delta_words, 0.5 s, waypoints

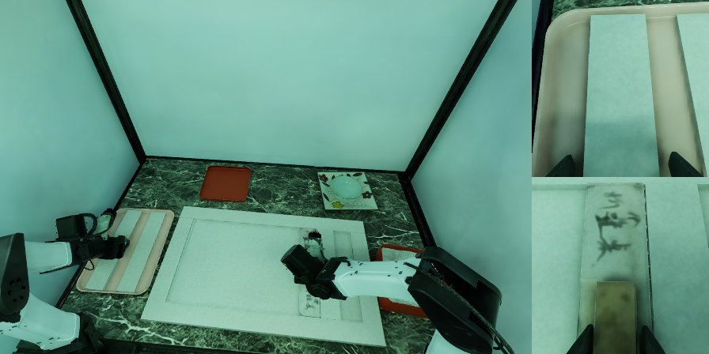R 146 784 382, 8 77 63, 99 0 -12, 34. L -482 794 463, 6 77 64, 100 0 -10, 72. Camera 817, 1 72 70, 100 -1 0

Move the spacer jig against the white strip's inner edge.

R left 1 down 1 away 1 open 22 L down 1 near 1 tipaway 0 close 1
